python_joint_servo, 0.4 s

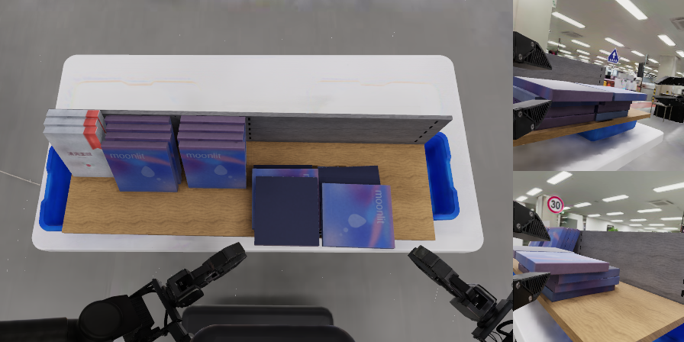R joints -29 -95 104 -107 -133 -7 68, 245 -336 184, 71 70 -11, 0 -16 -99, 38. L joints -33 69 -106 -125 -47 20 40, 243 46 175, 57 -82 -4, -15 -6 -99, 37. Camera 165 3 1002, 30 1 -95, 2 -100 0
right.servo_j([-0.510, -1.651, 1.808, -1.871, -2.320, -0.123, 1.183])
right.gripper.move(0.038)
left.servo_j([-0.580, 1.208, -1.855, -2.186, -0.826, 0.349, 0.704])
left.gripper.move(0.037)

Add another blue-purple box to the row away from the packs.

right.servo_j([-0.490, -1.554, 1.832, -1.783, -2.360, -0.105, 1.277])
left.servo_j([-0.549, 1.162, -1.873, -2.146, -0.908, 0.438, 0.709])
left.gripper.move(0.038)
